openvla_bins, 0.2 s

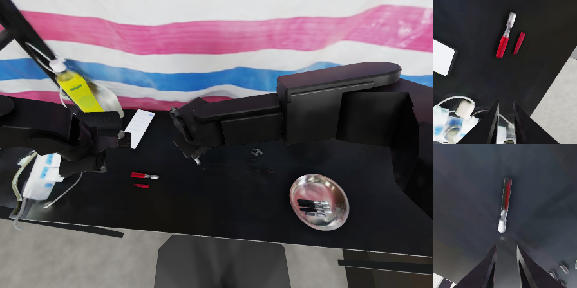R -50 25 553, -1 50 87, 77 -55 33, 24. L -280 54 470, 0 50 87, 24 84 -48, 17. Base. Camera 556, 0 -50 -87

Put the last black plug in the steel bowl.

125 123 134 130 134 133 63 128 128 128 128 128 128 44 128 128 128
